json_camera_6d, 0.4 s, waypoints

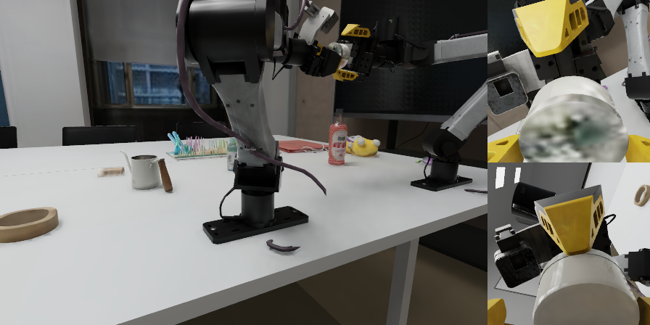R 247 -277 660, -90 10 -43, -13 88 46, 78. L 212 -262 646, 90 -8 43, 38 64 -67, 59. Camera 219, 0 -98 -21
{"right": {"position": [0.247, -0.277, 0.660], "rotation": [-0.428, -0.463, 0.776, -0.126, 0.881, 0.457], "gripper": 0.078}, "left": {"position": [0.212, -0.262, 0.646], "rotation": [0.221, -0.763, -0.608, 0.376, 0.642, -0.668], "gripper": 0.059}}

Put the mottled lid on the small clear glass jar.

{"right": {"position": [0.266, -0.275, 0.673], "rotation": [-0.414, -0.479, 0.774, -0.126, 0.872, 0.473], "gripper": 0.078}, "left": {"position": [0.202, -0.261, 0.645], "rotation": [0.202, -0.784, -0.587, 0.397, 0.613, -0.683], "gripper": 0.048}}
